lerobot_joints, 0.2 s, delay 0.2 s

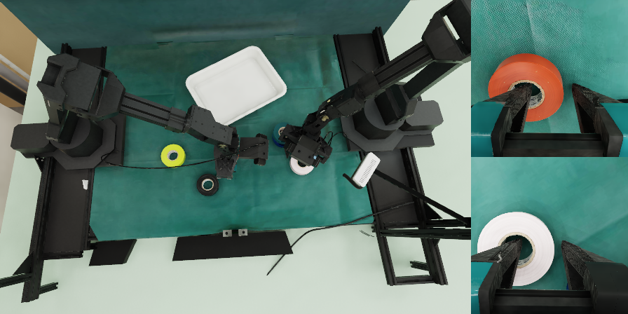R joints 11 -1 57 43 24 -83, -106 -209 20, -32 22 -92, 57 82 -1, 41. L joints -12 32 -2 0 59 -4, -95 8 17, -1 -1 -100, -99 14 0, 42. Camera -315 -11 807, 28 -1 -96, -6 -100 -1
{"right_j1.pos": 10.5, "right_j2.pos": -1.5, "right_j3.pos": 57.1, "right_j4.pos": 43.5, "right_j5.pos": 24.0, "right_j6.pos": -83.4, "right_grip.pos": 62, "left_j1.pos": -12.0, "left_j2.pos": 32.0, "left_j3.pos": -2.5, "left_j4.pos": 0.4, "left_j5.pos": 59.4, "left_j6.pos": -3.6, "left_grip.pos": 63}

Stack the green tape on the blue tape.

{"right_j1.pos": 10.5, "right_j2.pos": -1.4, "right_j3.pos": 57.1, "right_j4.pos": 43.7, "right_j5.pos": 24.0, "right_j6.pos": -83.6, "right_grip.pos": 54, "left_j1.pos": -12.1, "left_j2.pos": 32.0, "left_j3.pos": -2.3, "left_j4.pos": 0.5, "left_j5.pos": 59.5, "left_j6.pos": -3.7, "left_grip.pos": 56}
